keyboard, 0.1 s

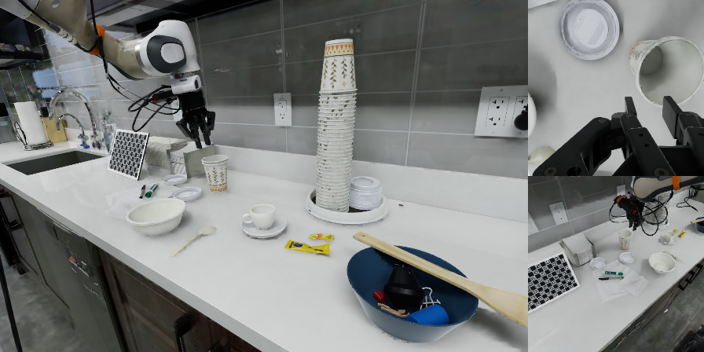R -211 175 866, 7 99 9, 65 -12 75, 30. Camera 361, -2 33 94, 100 6 0

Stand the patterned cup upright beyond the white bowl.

> a2 f10 w3 x1
